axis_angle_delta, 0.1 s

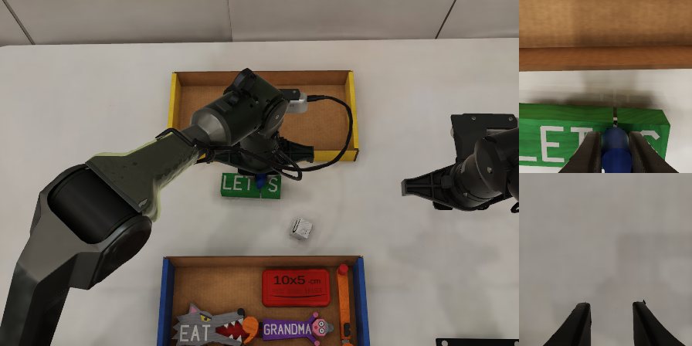R 267 -270 129, 17 0 -99, -1 -100 0, 22. L 338 4 56, -1 1 -100, 0 -100 -1, 16. Camera -9 -11 857, 40 2 -92, 0 -100 -2

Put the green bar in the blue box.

right rotation: 0.19 0.21 -0.96 0.1; gripper: 2.2
left position: -1.7 0.1 5.4; rotation: -0.68 -0.71 0.18 2.3; gripper: 0.0
